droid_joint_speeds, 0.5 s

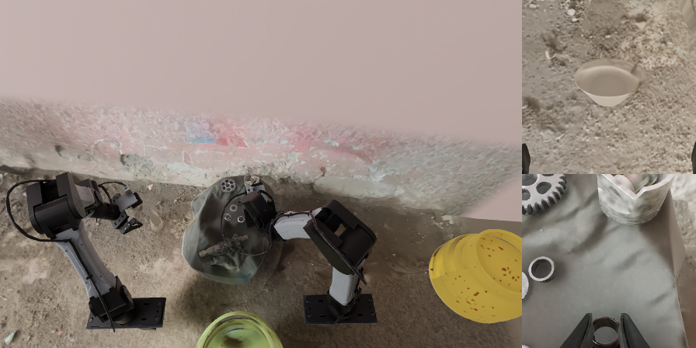R joints 44 103 44 10 19 20, 331 -64 272, 67 20 -72, 29 -96 0, 17. L joints 26 128 62 -19 29 78, 355 394 165, 28 -40 -87, -80 -59 1, 97. Camera -149 -49 1232, 54 -3 -84, -2 -100 3

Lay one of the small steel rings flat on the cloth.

[0.00, 0.04, 0.00, 0.03, -0.01, 0.00, 0.68, 0.00, 0.00, 0.00, 0.00, 0.00, 0.00, 0.00]
